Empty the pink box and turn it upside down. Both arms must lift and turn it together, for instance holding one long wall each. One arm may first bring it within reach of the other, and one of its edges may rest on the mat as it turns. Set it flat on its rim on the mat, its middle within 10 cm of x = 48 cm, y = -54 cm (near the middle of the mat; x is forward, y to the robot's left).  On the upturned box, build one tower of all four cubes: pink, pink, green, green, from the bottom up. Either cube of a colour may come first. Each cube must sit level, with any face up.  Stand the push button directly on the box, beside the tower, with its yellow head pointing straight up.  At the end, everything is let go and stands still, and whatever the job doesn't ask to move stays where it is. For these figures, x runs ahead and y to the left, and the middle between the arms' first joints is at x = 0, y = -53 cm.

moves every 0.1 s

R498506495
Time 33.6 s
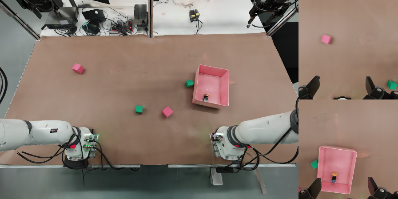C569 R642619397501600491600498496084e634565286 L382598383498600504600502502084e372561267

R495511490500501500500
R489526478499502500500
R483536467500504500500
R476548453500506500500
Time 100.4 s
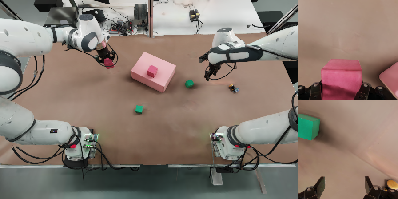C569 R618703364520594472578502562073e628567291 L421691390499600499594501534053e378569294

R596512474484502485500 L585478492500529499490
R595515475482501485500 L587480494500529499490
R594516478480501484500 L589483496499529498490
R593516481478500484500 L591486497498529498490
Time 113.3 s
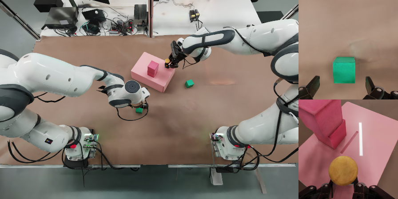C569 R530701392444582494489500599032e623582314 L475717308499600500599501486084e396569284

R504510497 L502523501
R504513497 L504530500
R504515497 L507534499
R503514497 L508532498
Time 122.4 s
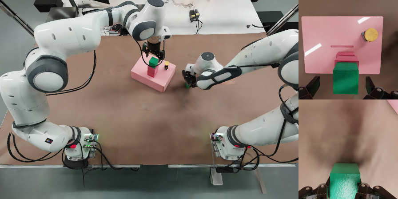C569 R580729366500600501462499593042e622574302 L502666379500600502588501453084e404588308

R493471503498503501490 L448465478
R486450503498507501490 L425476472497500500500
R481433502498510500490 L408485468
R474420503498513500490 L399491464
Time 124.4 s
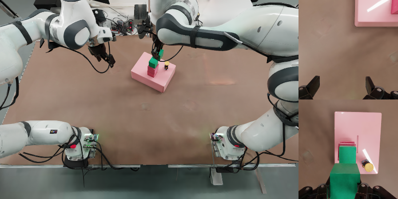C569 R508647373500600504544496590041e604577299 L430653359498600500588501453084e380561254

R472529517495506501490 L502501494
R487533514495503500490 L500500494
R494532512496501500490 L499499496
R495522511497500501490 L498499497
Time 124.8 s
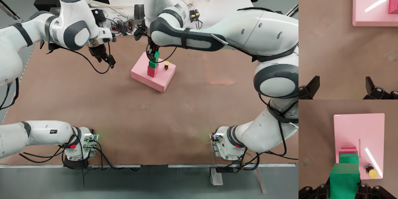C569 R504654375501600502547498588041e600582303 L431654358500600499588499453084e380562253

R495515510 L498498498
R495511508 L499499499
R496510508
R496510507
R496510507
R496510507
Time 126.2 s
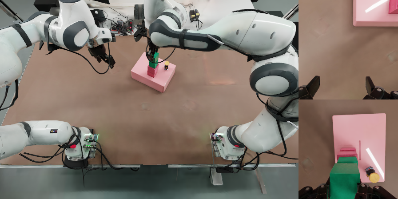C569 R503658377500600500548500588041e599585305 L431653358500600500588500453084e380562252

R499498502
R499499502
R499499502
R499499502
R499499502
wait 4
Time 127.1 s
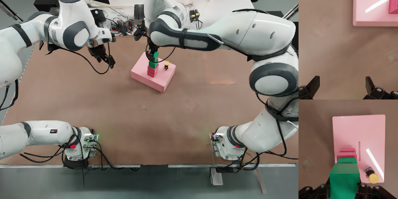C569 R502657378499600501548500588041e599585306 L431653358500600500588500453084e380562252

hold
hold
R501500498
R501499497
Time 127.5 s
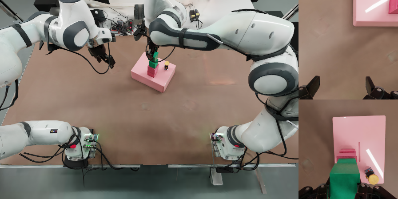C569 R502658378499600500547500588041e598585306 L431653358500600500588500453084e380562252

R501499497
R501499498
R501499498
R501499498
R504500497
R507501496
R507505496
R507508496
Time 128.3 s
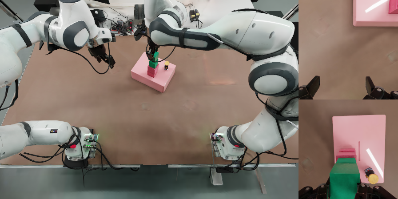C569 R503658378500600500547500588041e599585306 L431653358500600500588500453084e380562252

R506511495
R504512495
R502509496
R501506496
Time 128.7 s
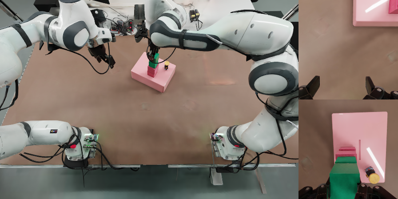C569 R504660377501600499547501588041e599585306 L431653358500600500588500453084e380562252

R501504497501501501540
R501503498501501501540
R501502498501501501540
R501503498501501501535
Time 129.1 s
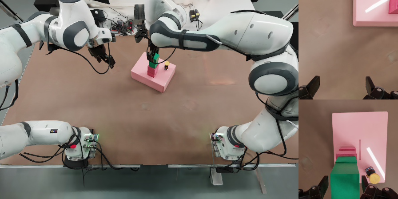C569 R504661377501600499547501588062e599585306 L431653358500600500588500453084e380562252

R501499498501501501522
R501494498501501501509
R501483498
R501473498
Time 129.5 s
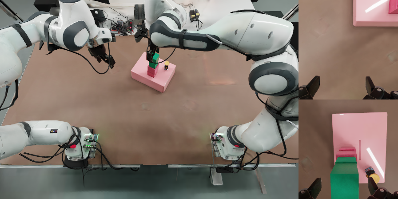C569 R504659378500600499547501588084e599585306 L431653358500600500588500453084e380562252

R506462496
R512455494
R526455489
R539458485
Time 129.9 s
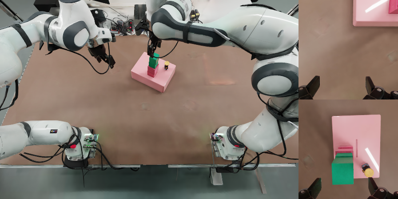C569 R506648378500600501547499588084e601583304 L431653358500600500588500453084e380562252

R556466479
R570474475
R572483473
R567490474
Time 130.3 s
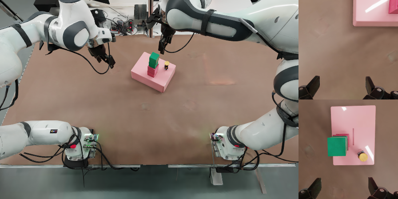C569 R520639376500600499546501589084e609575297 L431653358500600500588500453084e380562252

R545497478
R527502483
R513505487
R507506491
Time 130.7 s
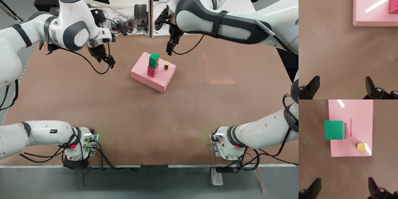C569 R529637372501600500546500589084e614569289 L431653358500600500588500453084e380562252

R505505493
R507503494
R507503495
R507503495
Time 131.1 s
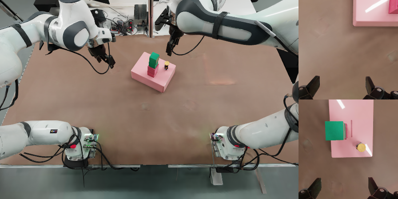C569 R529638372501600500546500589084e614568288 L431653358500600500588500453084e380562252

R507503495
R507503495
R506503495
R506503495
R506502495
R505502496
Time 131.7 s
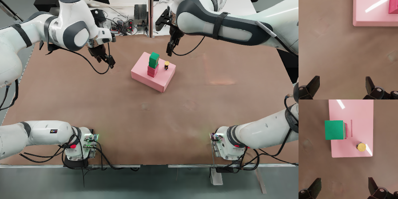C569 R530638371500600500547500588084e615568287 L431653358500600500588500453084e380562252

R505501496
R505502496
R504502497
R504502497
R504502497
R504502497
R504502497
R504502497
R504501497
R504501497
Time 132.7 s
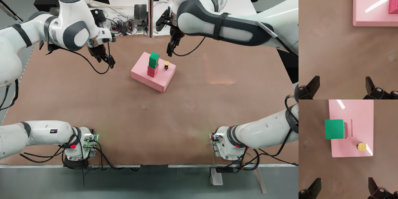C569 R530638371500600500547500588084e615568287 L431653358500600500588500453084e380562252

R503500498
R502500498
hold
hold
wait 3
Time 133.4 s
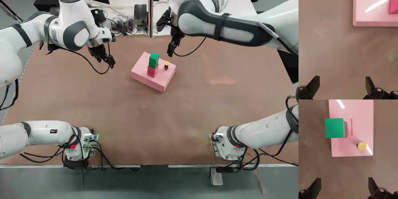C569 R531638371500600500547500588084e615567286 L431653358500600499588500453084e380562252

hold
hold
hold
hold
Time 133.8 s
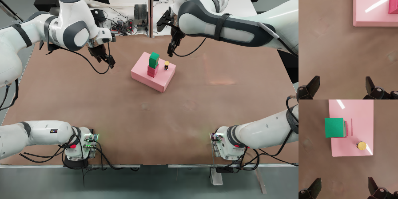C569 R531638370500600500547500588084e616567286 L431653358500600499588500453084e380562252

hold
hold
hold
hold
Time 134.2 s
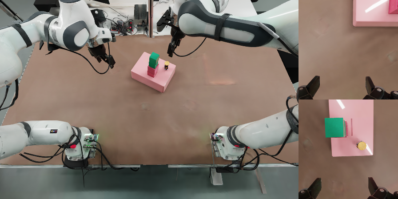C569 R531638370500600500547500588084e616567286 L431653358500600499588500453084e380562252

done
